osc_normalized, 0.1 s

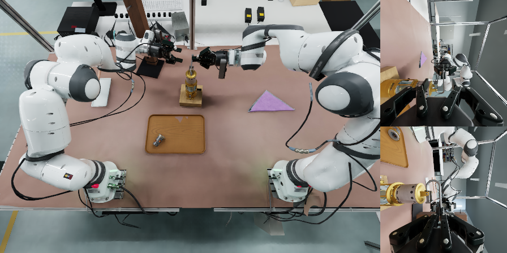R 573 0 307, 10 99 -8, 3 8 100, 5. L 601 73 299, -30 -95 0, 0 0 100, 68. Camera -53 17 935, 35 1 -94, -1 -100 -1

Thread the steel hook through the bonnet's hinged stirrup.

[0.001, -0.002, -0.014, 0.000, 0.000, 0.000, 1.00, 0.000, 0.000, 0.000, 0.000, 0.000, 0.000, -0.55]
